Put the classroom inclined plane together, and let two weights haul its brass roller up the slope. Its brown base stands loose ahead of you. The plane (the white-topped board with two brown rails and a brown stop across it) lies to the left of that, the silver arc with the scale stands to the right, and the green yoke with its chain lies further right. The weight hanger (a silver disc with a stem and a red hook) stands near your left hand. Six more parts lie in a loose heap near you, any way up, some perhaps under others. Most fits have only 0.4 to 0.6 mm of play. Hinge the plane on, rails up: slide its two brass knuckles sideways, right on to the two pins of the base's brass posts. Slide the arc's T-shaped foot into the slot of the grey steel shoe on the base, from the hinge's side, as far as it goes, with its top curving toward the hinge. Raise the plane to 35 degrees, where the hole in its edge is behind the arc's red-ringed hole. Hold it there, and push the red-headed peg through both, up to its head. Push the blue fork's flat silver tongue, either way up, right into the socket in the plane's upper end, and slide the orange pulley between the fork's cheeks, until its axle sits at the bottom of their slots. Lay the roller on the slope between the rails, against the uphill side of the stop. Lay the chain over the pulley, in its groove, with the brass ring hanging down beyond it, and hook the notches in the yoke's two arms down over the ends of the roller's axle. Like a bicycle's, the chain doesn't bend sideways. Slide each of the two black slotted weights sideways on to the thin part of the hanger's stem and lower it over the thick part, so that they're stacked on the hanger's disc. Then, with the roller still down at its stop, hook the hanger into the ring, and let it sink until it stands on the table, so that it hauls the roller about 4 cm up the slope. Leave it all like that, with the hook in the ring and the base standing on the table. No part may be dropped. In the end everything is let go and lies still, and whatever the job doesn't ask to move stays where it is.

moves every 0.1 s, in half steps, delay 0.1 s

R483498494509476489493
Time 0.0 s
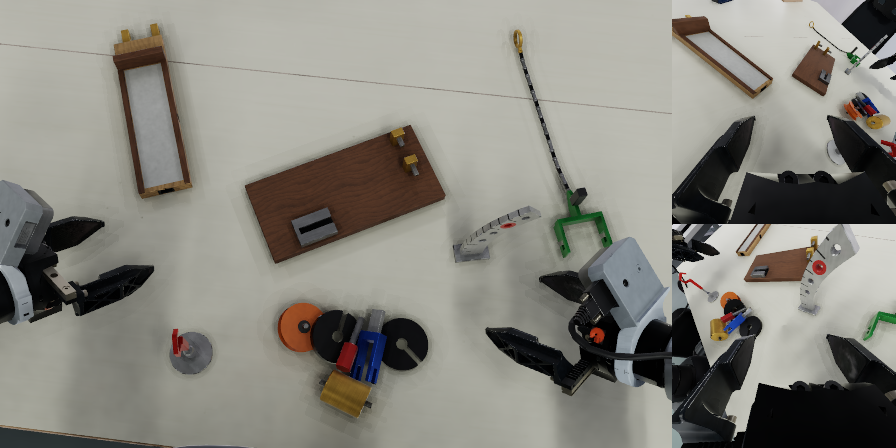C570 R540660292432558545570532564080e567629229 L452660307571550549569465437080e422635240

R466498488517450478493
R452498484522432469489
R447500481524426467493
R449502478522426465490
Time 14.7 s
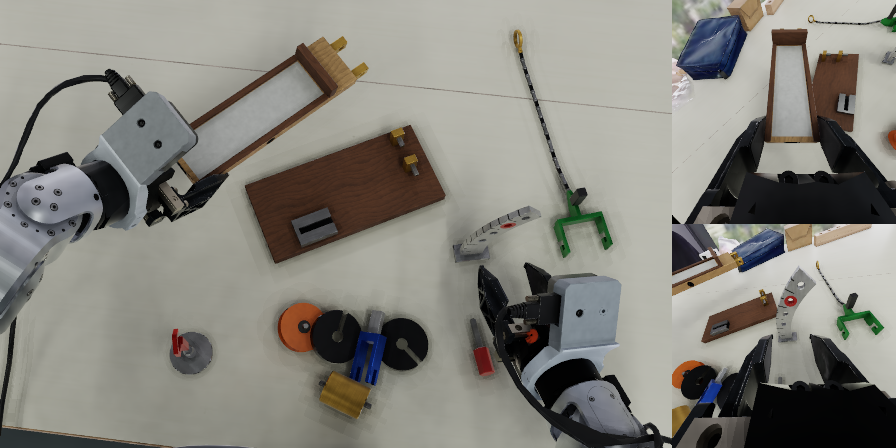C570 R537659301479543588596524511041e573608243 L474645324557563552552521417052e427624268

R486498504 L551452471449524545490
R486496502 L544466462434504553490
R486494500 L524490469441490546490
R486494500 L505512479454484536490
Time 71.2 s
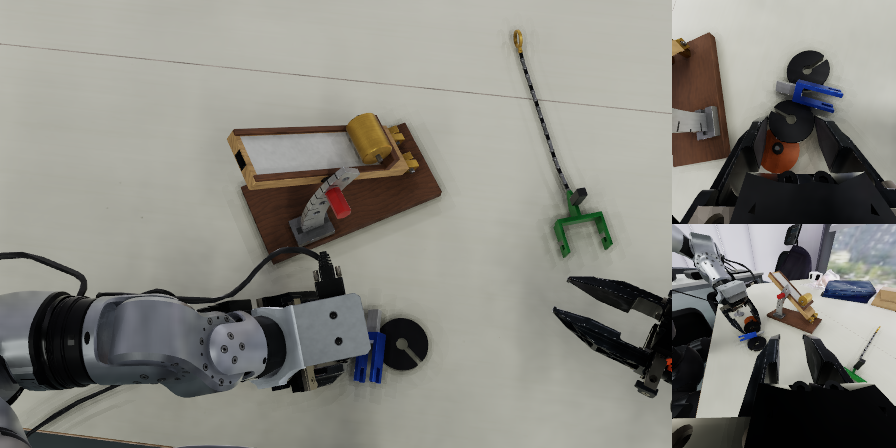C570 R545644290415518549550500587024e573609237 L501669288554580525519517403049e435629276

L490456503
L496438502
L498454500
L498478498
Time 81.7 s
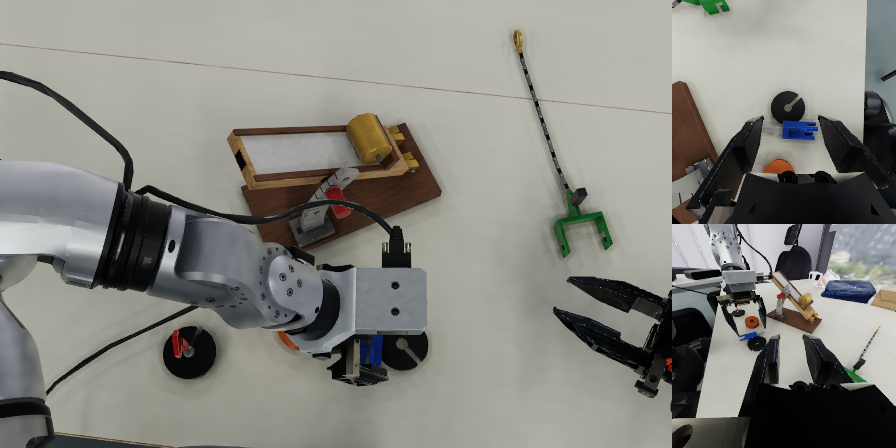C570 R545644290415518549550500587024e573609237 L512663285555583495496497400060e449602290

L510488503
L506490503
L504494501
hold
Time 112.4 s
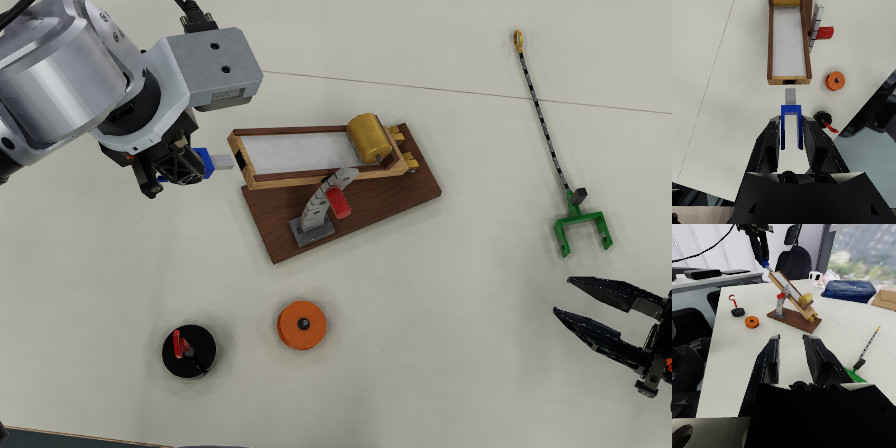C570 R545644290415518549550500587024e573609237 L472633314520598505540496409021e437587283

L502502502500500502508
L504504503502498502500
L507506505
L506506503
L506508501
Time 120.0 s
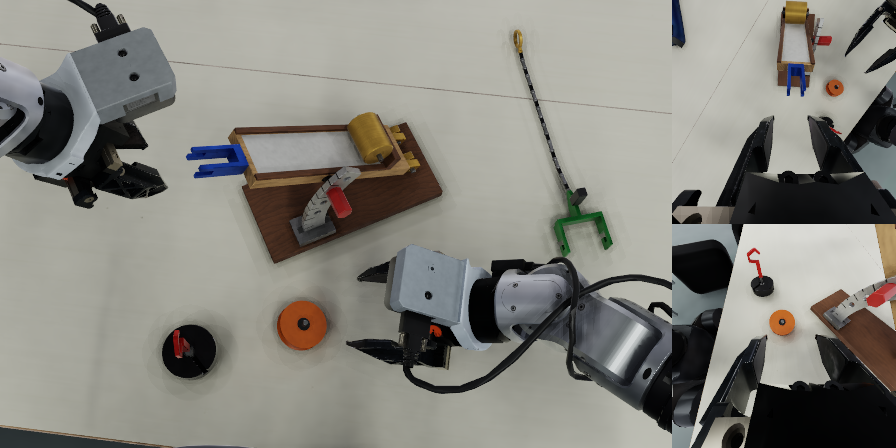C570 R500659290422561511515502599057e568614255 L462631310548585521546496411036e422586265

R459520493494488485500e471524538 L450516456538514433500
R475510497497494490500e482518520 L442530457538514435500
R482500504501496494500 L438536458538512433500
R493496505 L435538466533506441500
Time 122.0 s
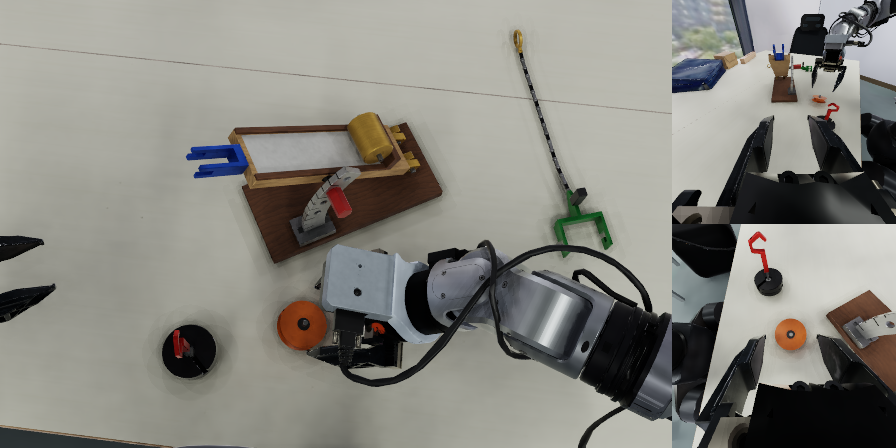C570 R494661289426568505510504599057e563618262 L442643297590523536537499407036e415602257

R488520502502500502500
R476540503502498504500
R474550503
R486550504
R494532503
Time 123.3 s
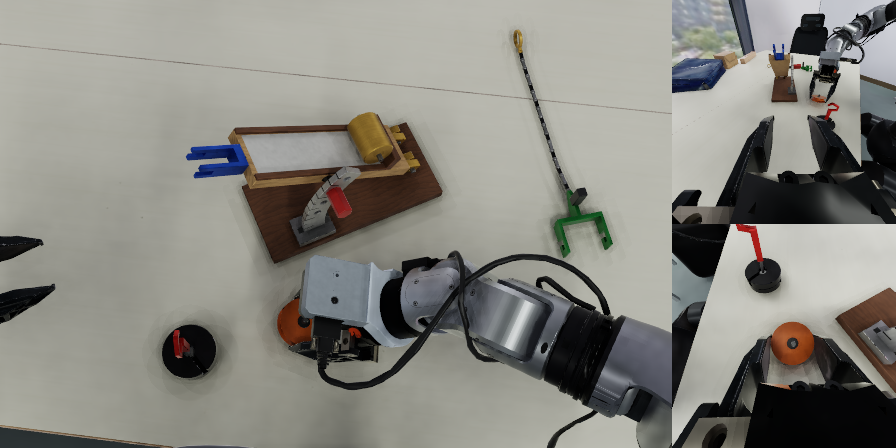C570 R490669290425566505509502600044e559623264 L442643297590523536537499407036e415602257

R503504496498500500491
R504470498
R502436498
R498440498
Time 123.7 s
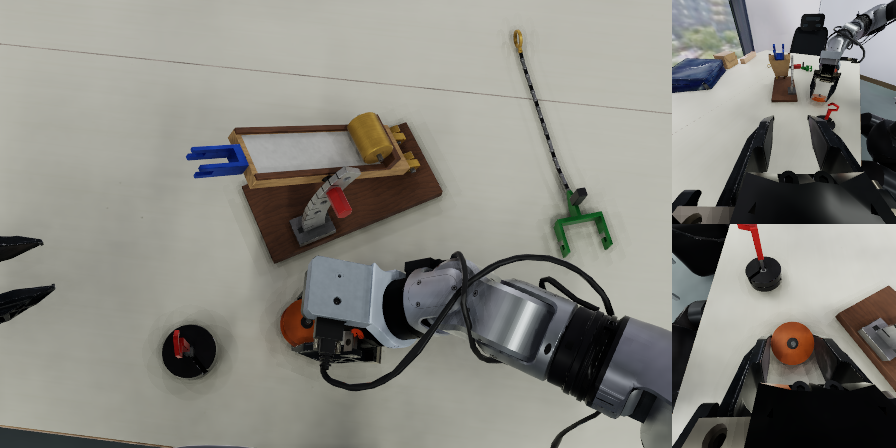C570 R491667290426567505509502600044e560622263 L442643297590523536537499407036e415602257

R492462499
R496488501
R497490504
R497492504
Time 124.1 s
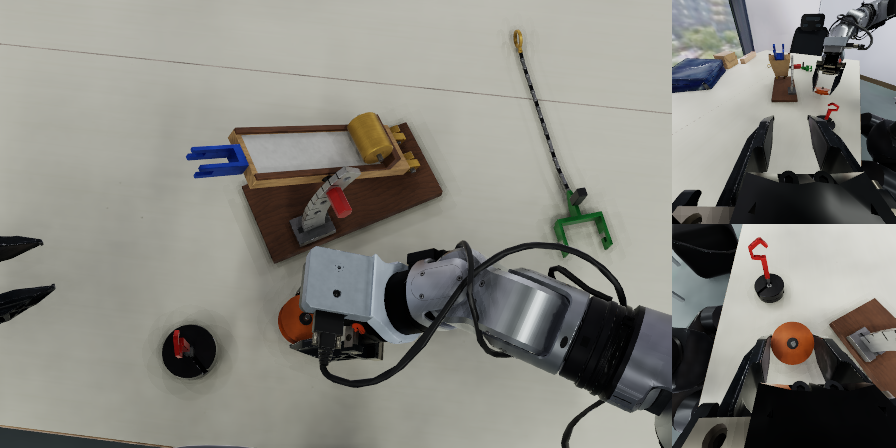C570 R490662289426567504508503600044e561619264 L442643297590523536537499407036e415602257

R497492504
R499494504
R498494502
hold
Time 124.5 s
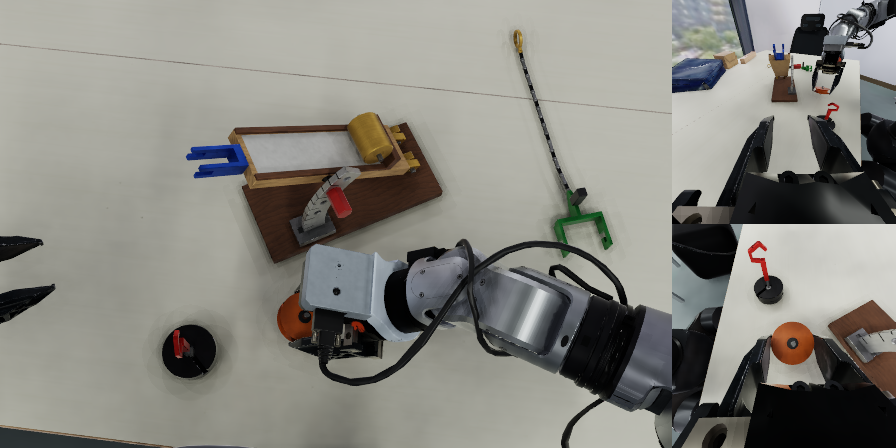C570 R490661289425566504509503600044e561619264 L442643297590523536537499407036e415602257

hold
hold
hold
R472472516521508509490
R443442529543518521490
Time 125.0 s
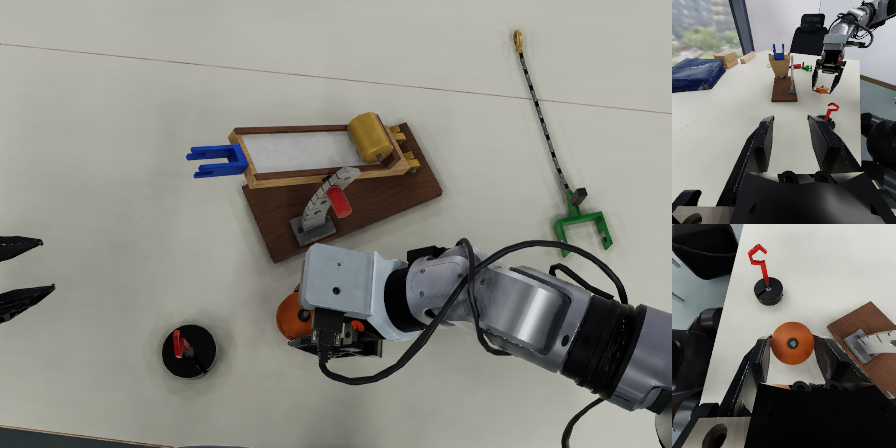C570 R490661290425566506509501600044e560619264 L442643297590523536537499407036e415602257

R422418538558522529490
R420414538560522531490
R427418542562522530490
R435422543562524530490
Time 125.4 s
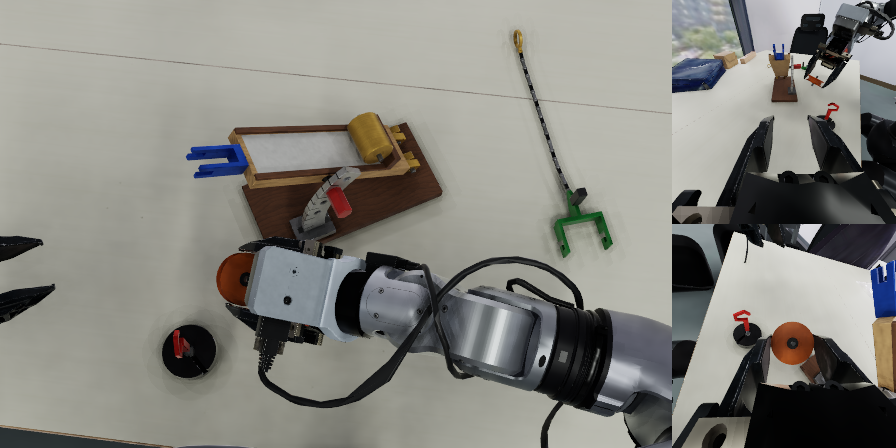C570 R477648296418546534523473593044e556623266 L442643297590523536537499407036e415602257

R451436539558524527490
R462448531551520524490
R474460530549520522490
R478462529549518522490
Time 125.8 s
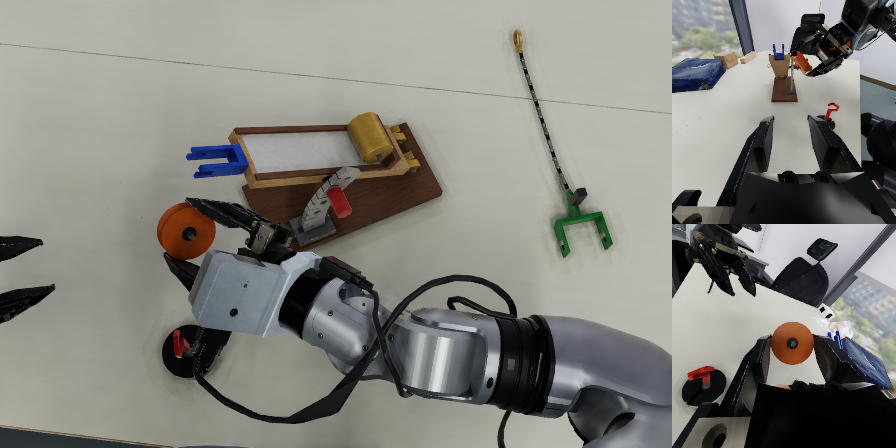C570 R468636303419517556541450576044e549629269 L442643297590523536537499407036e415602257

R481466525549518522490
R483466522549518522490
R482468520549518522490
R484470520549516522490
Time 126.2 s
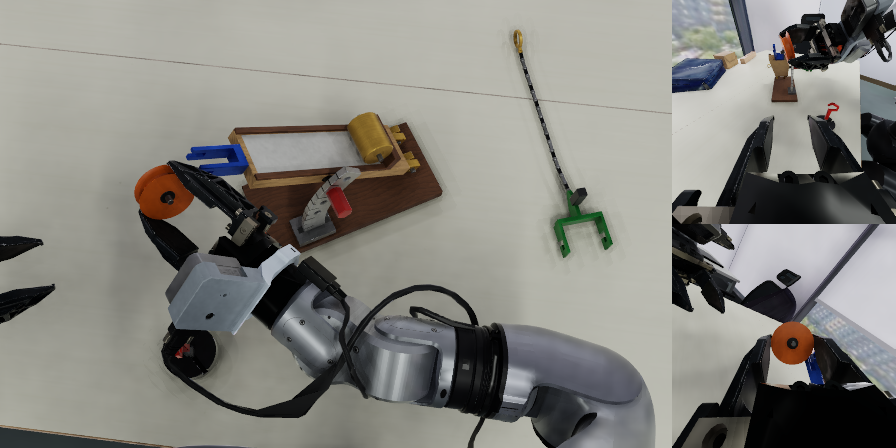C570 R465629309426489566557438553044e543633268 L442643297590523536537499407036e415602257

R494482517539512517490
R502494514530508512490
R505500507519506508490
R500502502515502504490e489512491
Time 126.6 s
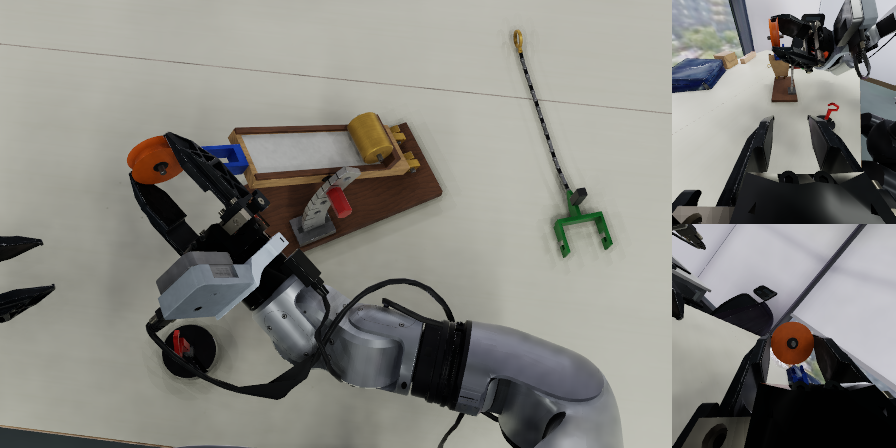C570 R465626313434467568567434534044e538635268 L442643297590523536537499407036e415602257

R498504496508500503490
R496500497506500501490
R495498495
R495500495
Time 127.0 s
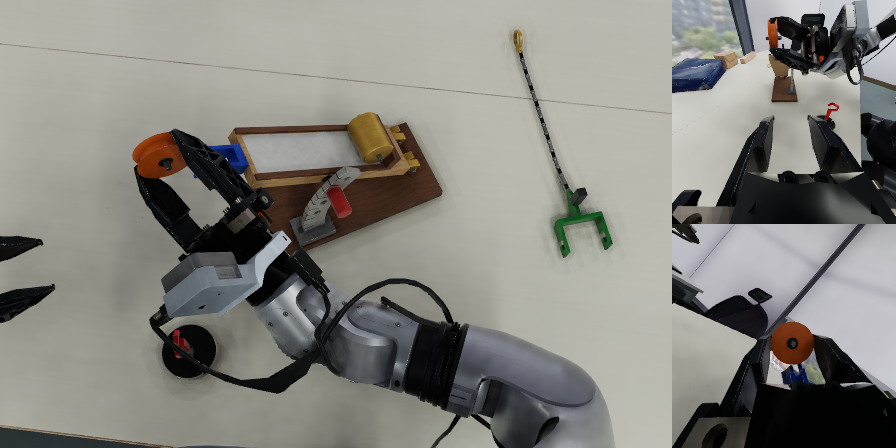C570 R465626314436463567569434530044e537636268 L442643297590523536537499407036e415602257

R493500493
R493500493
R495502495
R498502496
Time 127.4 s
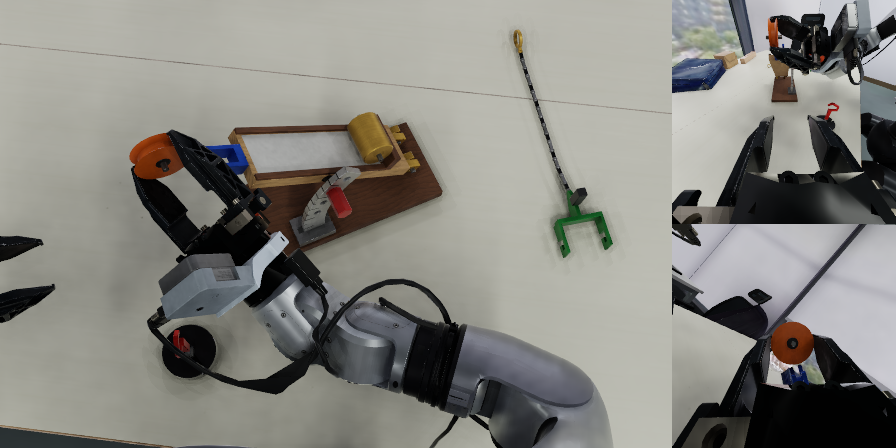C570 R465626314436462567569434529044e537637268 L442643297590523536537499407036e415602257

hold
hold
R501506494501498496490
R507508491503498494490
R507508493503498494490
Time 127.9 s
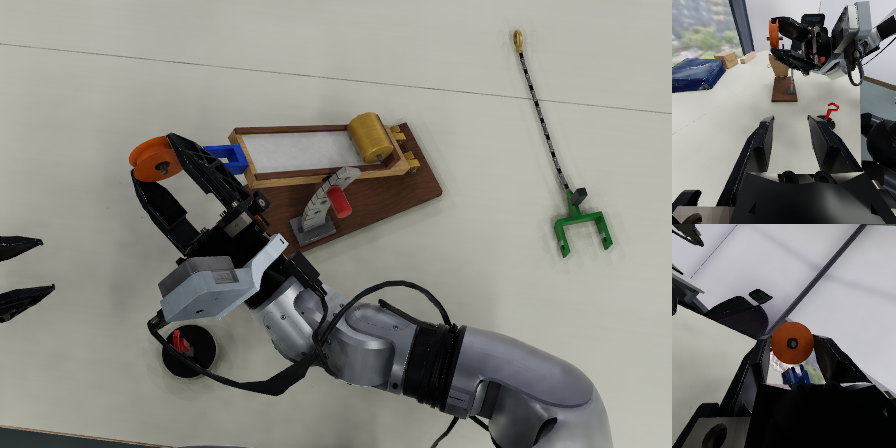C570 R465626313435463566568433529044e537637267 L442643297590523536537499407036e415602257

R506506497
R504504499497498506490
R506504501494498515490
R506504503494500513490
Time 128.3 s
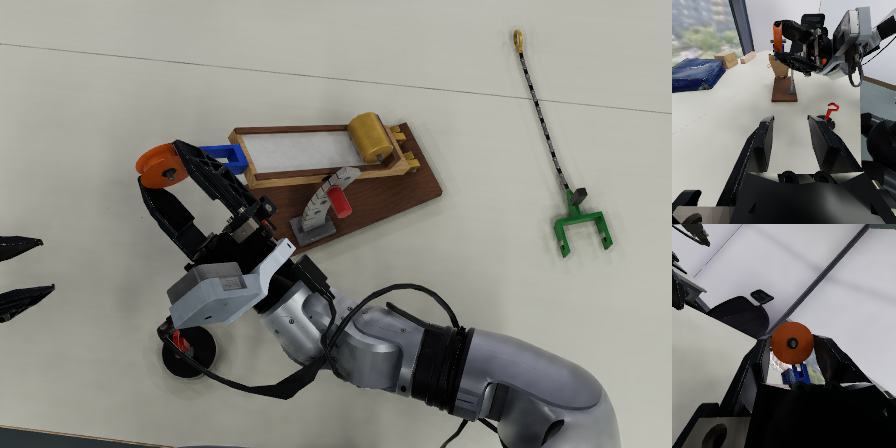C570 R466628312434462565568433530044e539637267 L442643297590523536537499407036e415602257

R509502505497500506490
R511502507501502496490
R511506509506502487490
R511506509504502487490
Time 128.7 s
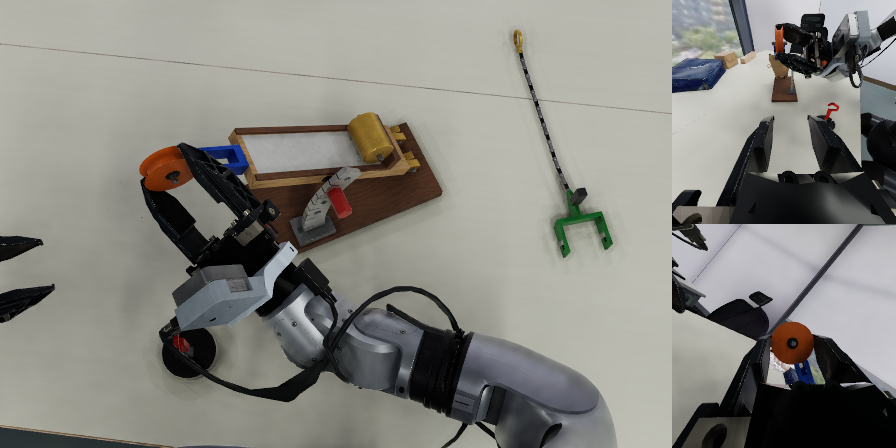C570 R467628312435461566569435530044e538637266 L442643297590523536537499407036e415602257

R509504505503498494490
R506504501500498502490
R508504503499498506490
R507504505
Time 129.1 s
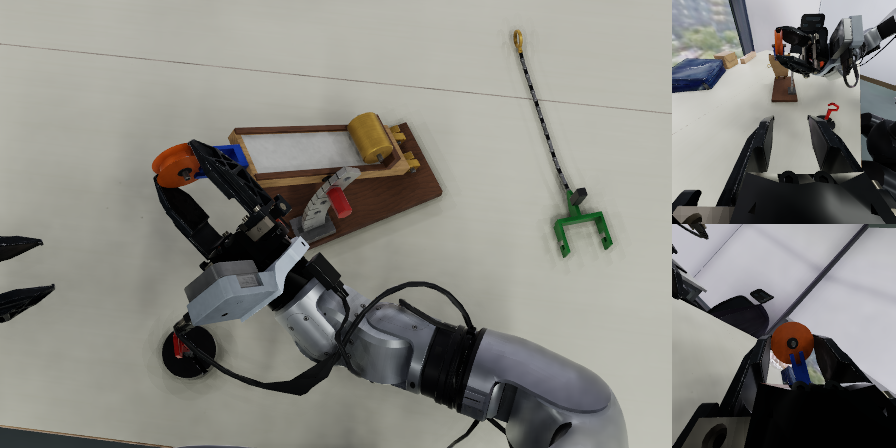C570 R468629313434463565567432529044e540637266 L442643297590523536537499407036e415602257

R504502503
hold
hold
hold
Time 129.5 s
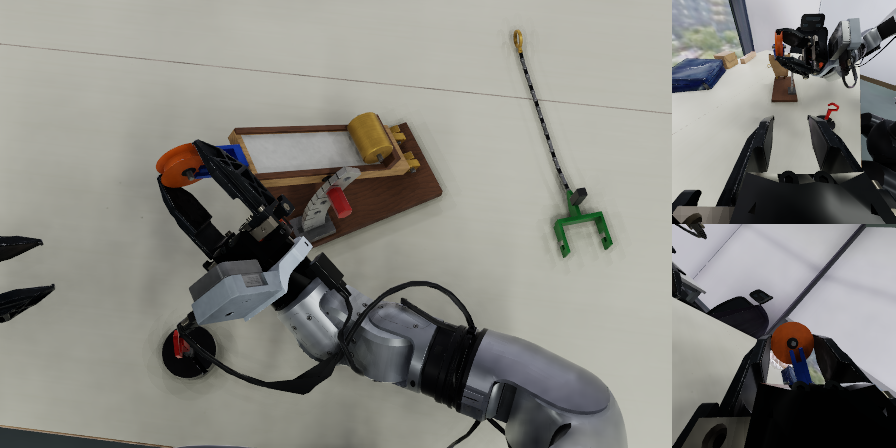C570 R469630314434462565568433530044e540637266 L442643297590523536537499407036e415602257

hold
R504502503499500496490
R504504503501498492490
R504504503499498492490
hold
R502500502497500506490
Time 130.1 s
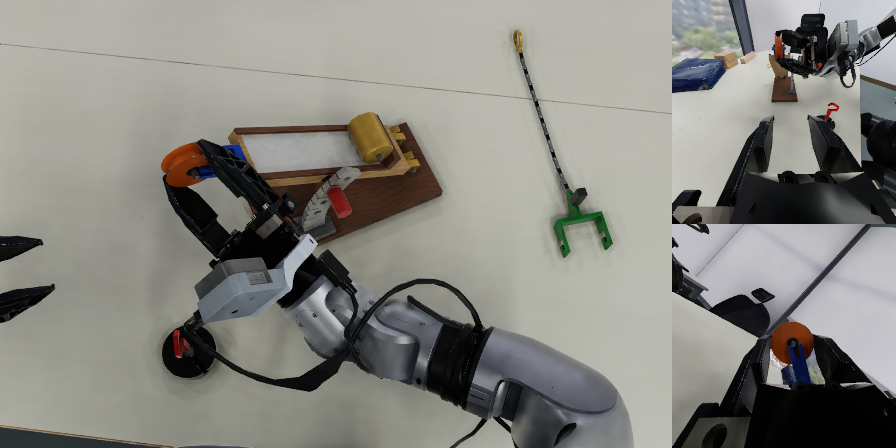C570 R470631314433464565566431530044e541636266 L442643297590523536537499407036e415602257

R504500503494500513490
R509502505495500511490
R509504505497500506490
R509506505501502494490
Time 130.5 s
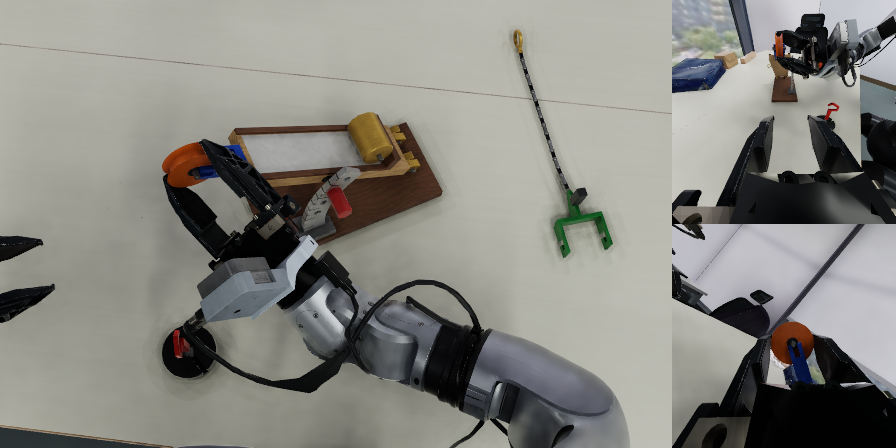C570 R470630314434462565569435532044e541637266 L442643297590523536537499407036e415602257

R509508507506502485490
R507508505504502487490
R504504501503498494490
R504502499499498504490
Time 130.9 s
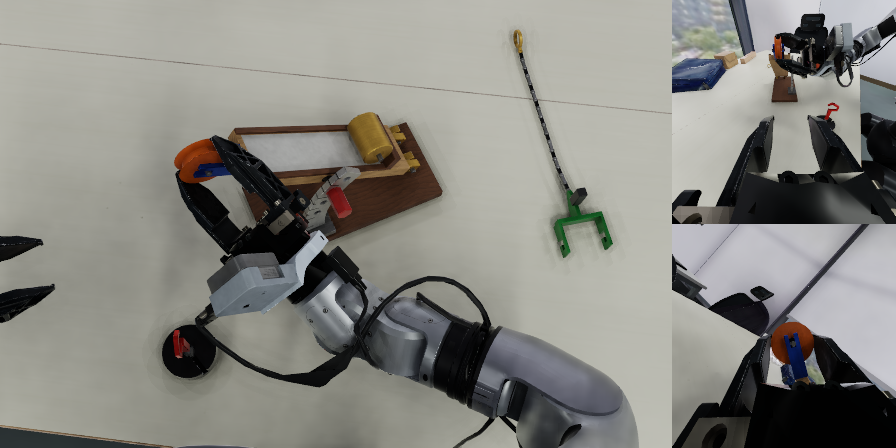C570 R472632315434464566567432530044e542636266 L442643297590523536537499407036e415602257

R502502500496498513490
R506506503497500506490
R504504501500500498490
hold
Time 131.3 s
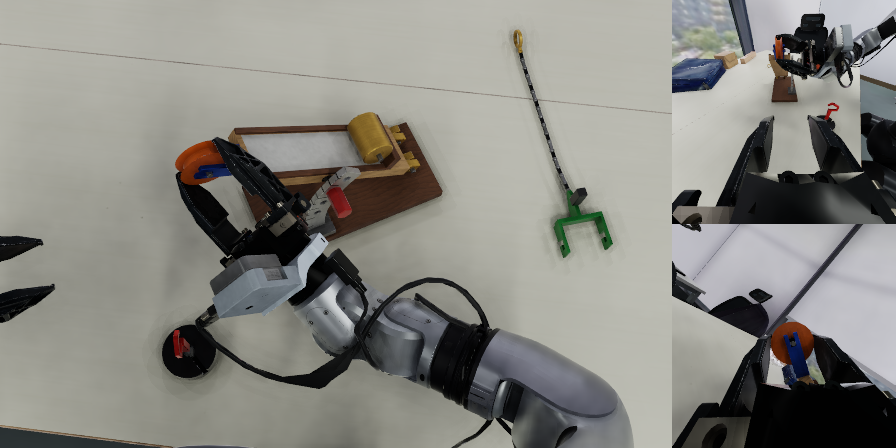C570 R472632315434462565569435531044e541637266 L442643297590523536537499407036e415602257

hold
hold
hold
R500502500500500500516
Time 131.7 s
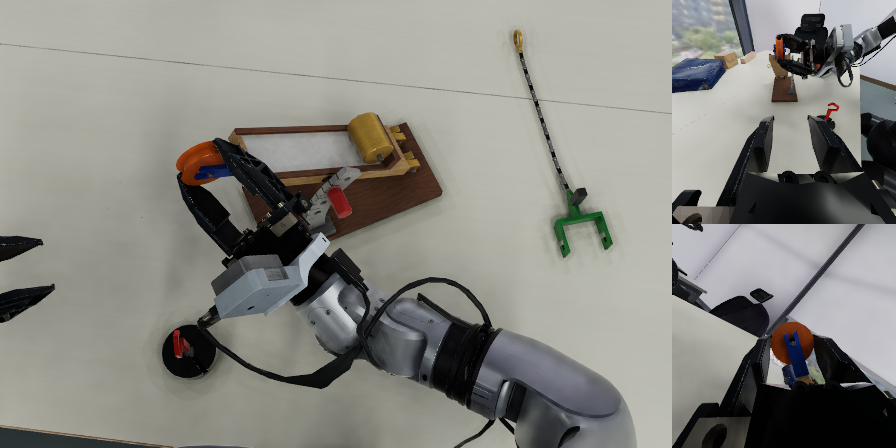C570 R472632315434462565568434532044e542637266 L442643297590523536537499407036e415602257

R500500500500500500516
R500500500500500502511
hold
R520510479
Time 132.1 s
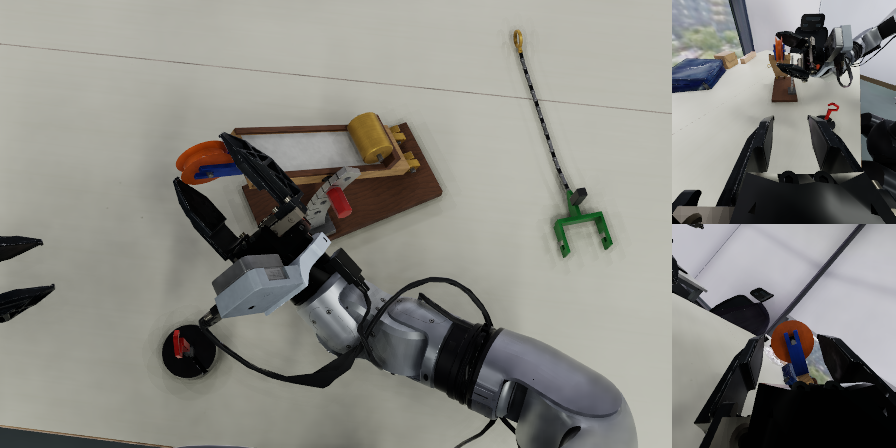C570 R473632315434463565568434531058e543637265 L442643297590523536537499407036e415602257

R541522458
R571522459493514511500
R584514467487528524500
R597506488480544533495
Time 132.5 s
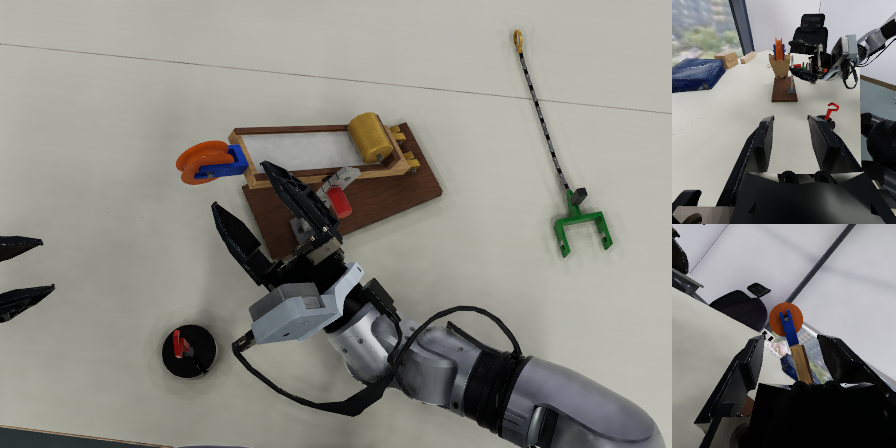C570 R482637310439464571572437530058e548638260 L442643297590523536537499407036e415602257

R605498505479552537495
R610498512477556539493
R615500514475558542500e507520443
R614504512475558542495e501518445
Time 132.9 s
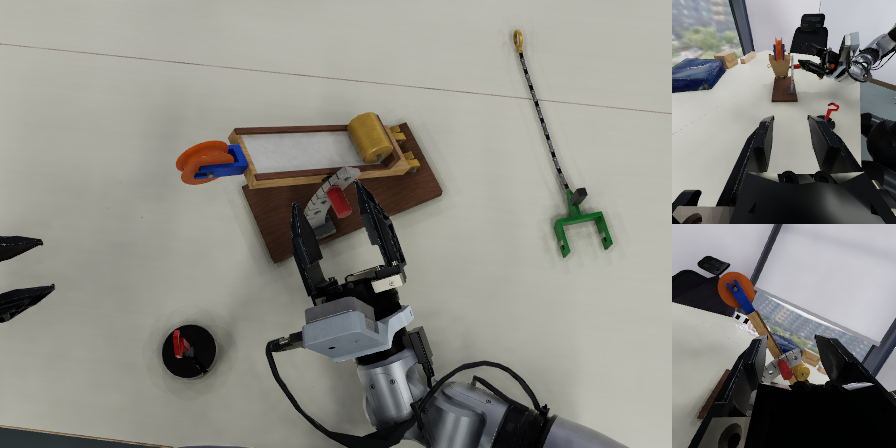C570 R500639310472465589589457512051e552641250 L442643297590523536537499407036e415602257

R614502512475558540500
R608506512475558540495
R602512509473558540500
R594522510473558540494
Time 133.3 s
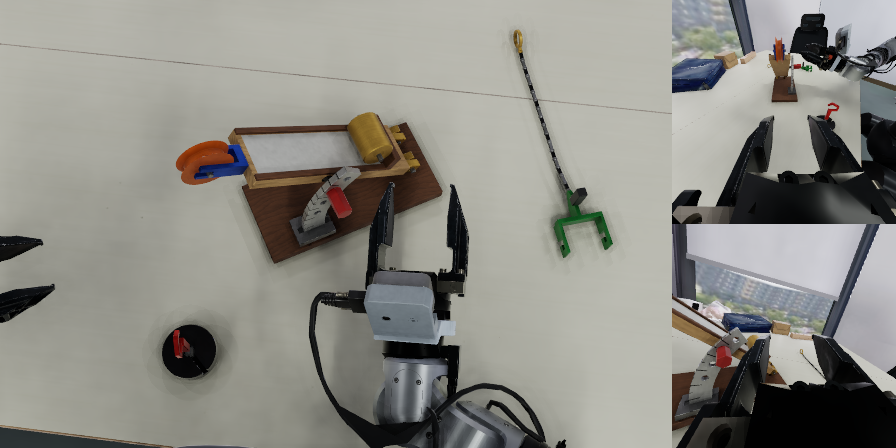C570 R520640313512479597596478483045e552644243 L442643297590523536537499407036e415602257

R586526509473558540500
R580536508471558538494
R571540507471558538500e438526506
R567542507471558538495e427524513
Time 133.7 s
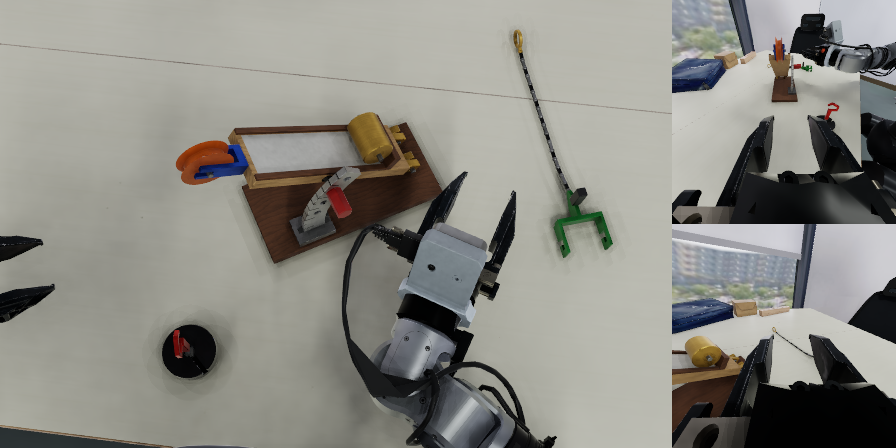C570 R534644315548501588588495452038e545647243 L442643297590523536537499407036e415602257

R567546507470560536500
R569548507468558534495
R564548508470556536500
R553546503472550532494e441488546
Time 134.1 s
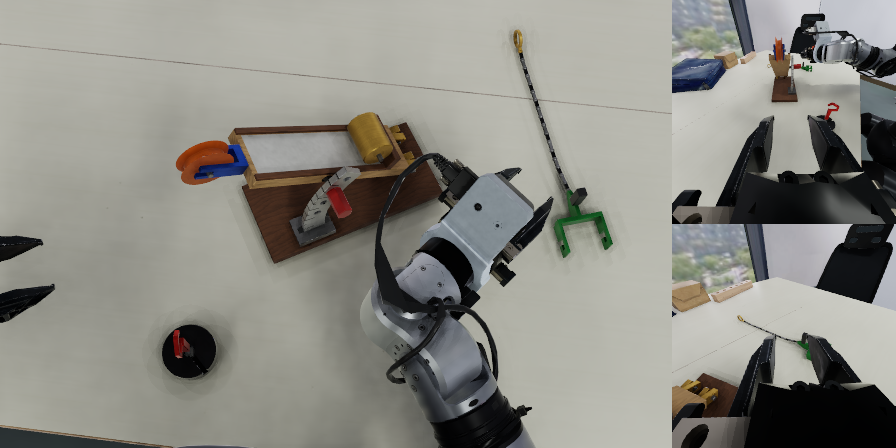C570 R546651317572528563565503424032e534649248 L442643297590523536537499407036e415602257

R544542500475542527500e451486541
R534530498480532519500
R528516500487522510500
R508512501493512507500
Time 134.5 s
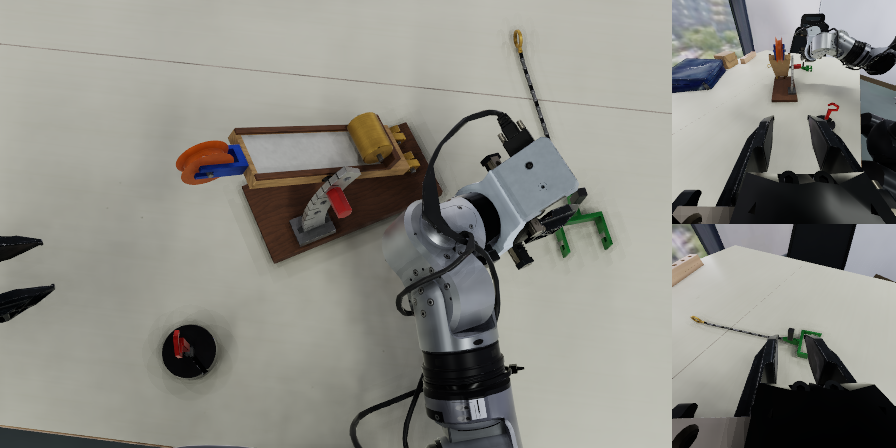C570 R554657317579547539543502410028e527647256 L442643297590523536537499407036e415602257

R498508502495504505500
R495502505
R491498505
R489496505
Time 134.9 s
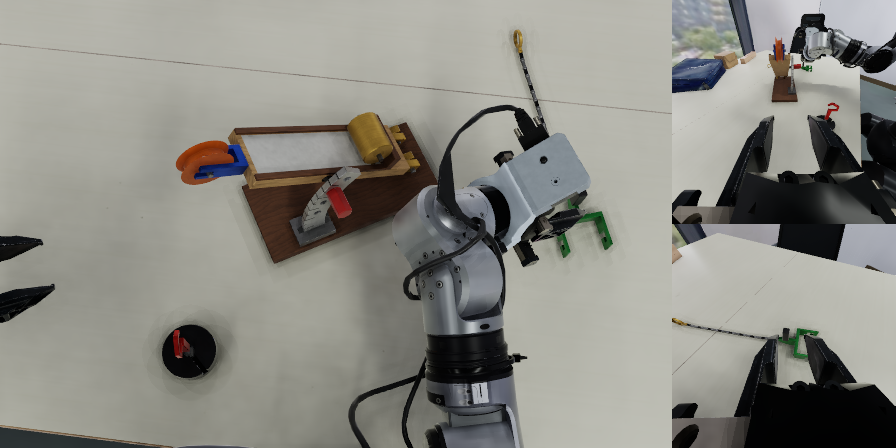C570 R556659317579551533538500408028e527646258 L442643297590523536537499407036e415602257

R489494505
R489494505
R491494505
R493494505
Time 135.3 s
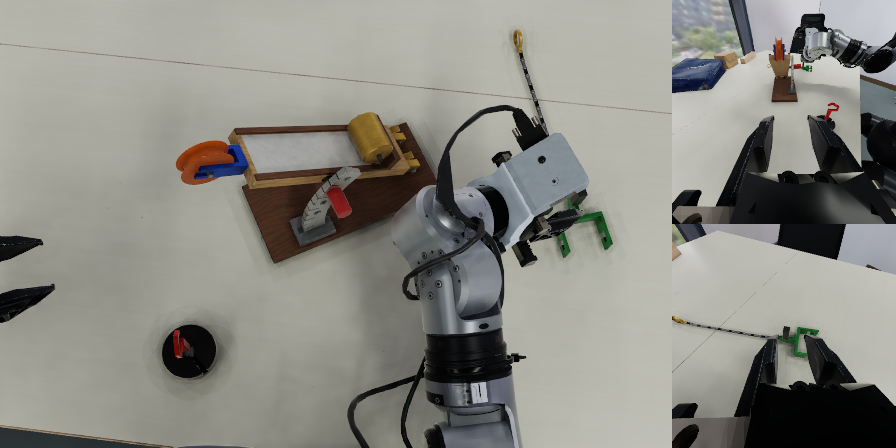C570 R555659317579551533539500408028e527645258 L442643297590523536537499407036e415602257

R496496502
hold
hold
hold
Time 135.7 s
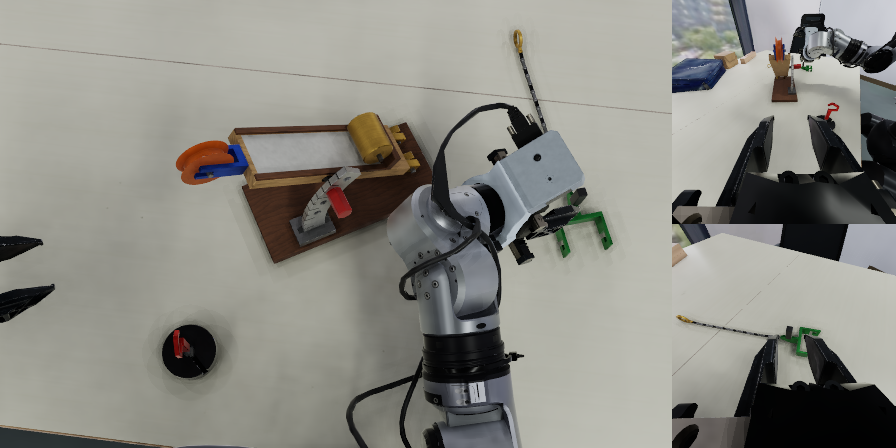C570 R554658318579551535540500408028e527645258 L442643297590523536537499407036e415602257

hold
R511512505502502498500
R519520508
R523526509501502496500
R523522507
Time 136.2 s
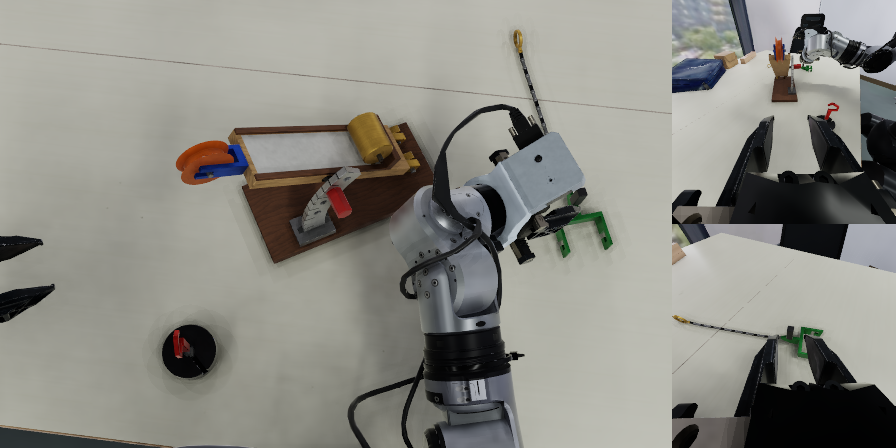C570 R555660318579550535540501408028e527645258 L442643297590523536537499407036e415602257

R519516506
R519512504
R517510504
R517510504e492498503
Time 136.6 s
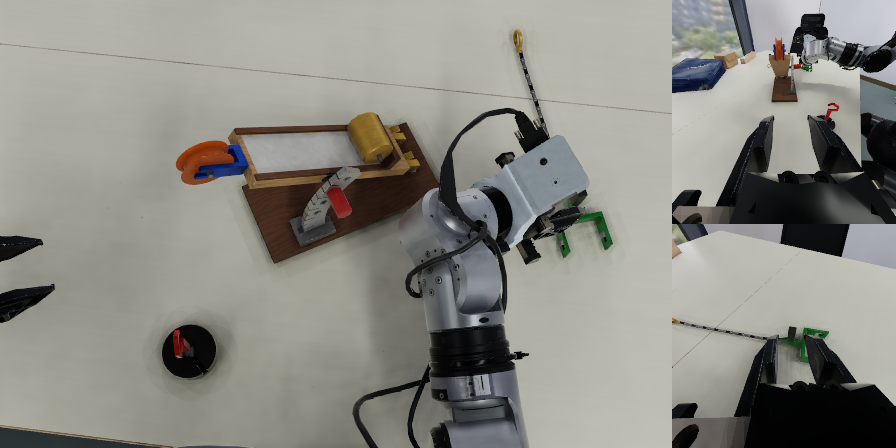C570 R558663319579550535540500408028e528645258 L442643297590523536537499407036e415602257

R519512504e492498503
R519510504
R512506502
R508502501
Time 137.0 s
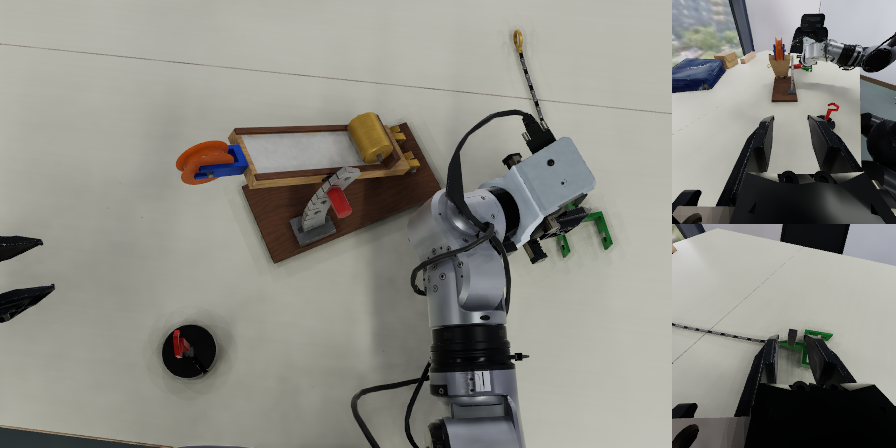C570 R560665320579550535540501408028e527645258 L442643297590523536537499407036e415602257

R506500499
R506500499
R506500499
R506500499
R504500499
hold
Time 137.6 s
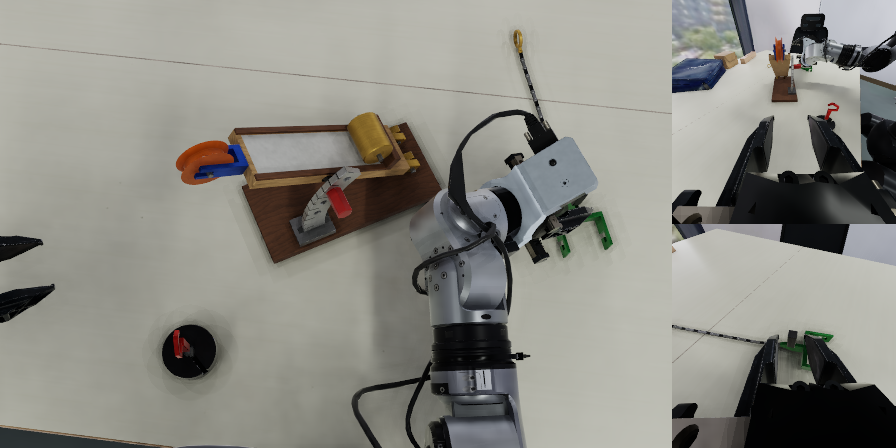C570 R560665320580549535539501408028e527645258 L442643297590523536537499407036e415602257

hold
hold
hold
R500500500500500498472
R500498500500500498472
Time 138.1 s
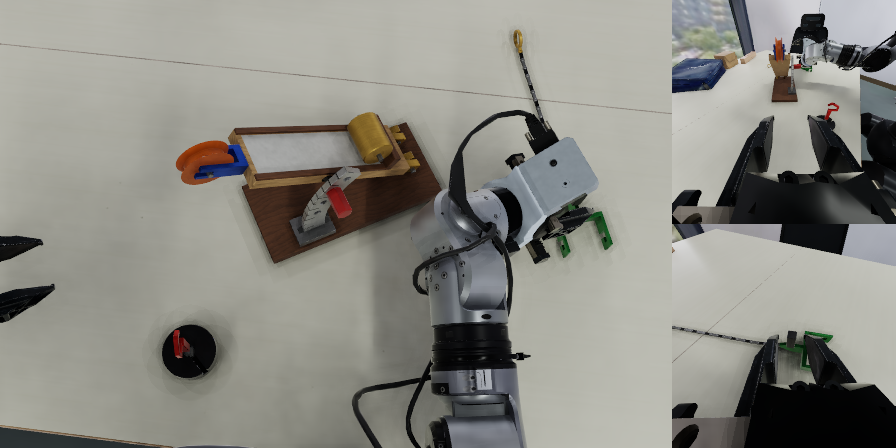C570 R560666320580549534539500408014e527645258 L442643297590523536537499407036e415602257

R500498502500500498485
R500500500500500500490
R500500500500500500490
R500500500500500500490
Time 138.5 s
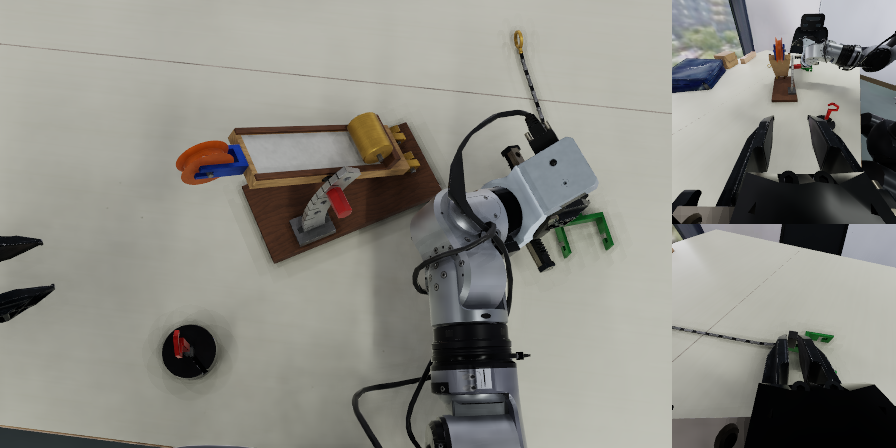C570 R560666320580549534539500408010e527645259 L442643297590523536537499407036e415602257

R500470500
R500440500
R500446500
R498472500
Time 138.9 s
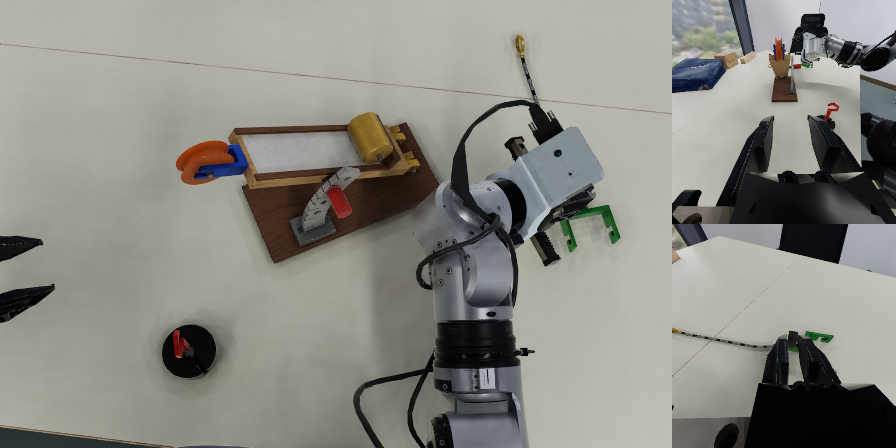C570 R560660320581548535539500408010e528645259 L442643297590523536537499407036e415602257

hold
hold
hold
hold
